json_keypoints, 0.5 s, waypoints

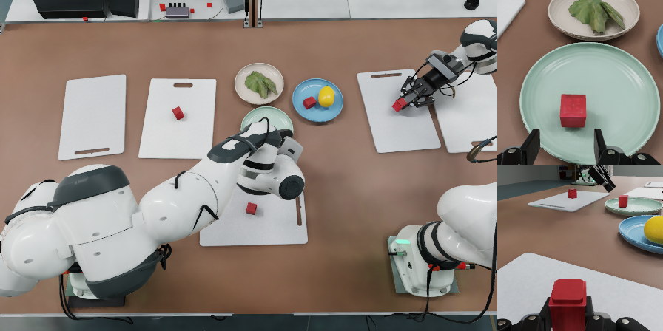R 531 -558 51, -48 78 -39, 85 52 -1, 32. L 349 -30 73, 66 13 -74, 18 -98 -1, 55. Camera -92 26 1038, 36 1 -93, -1 -100 -1
{"right": {"points": [589.1, -651.5, 98.3, 509.0, -571.1, 51.6, 553.1, -544.0, 51.2]}, "left": {"points": [270.1, -45.3, 161.9, 356.3, -66.7, 72.9, 342.7, 6.8, 73.5]}}

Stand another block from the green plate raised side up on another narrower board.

{"right": {"points": [592.1, -658.1, 101.7, 526.7, -569.0, 54.0, 544.0, -558.5, 54.0]}, "left": {"points": [271.2, -45.9, 161.6, 357.6, -67.7, 72.9, 343.8, 6.3, 73.2]}}
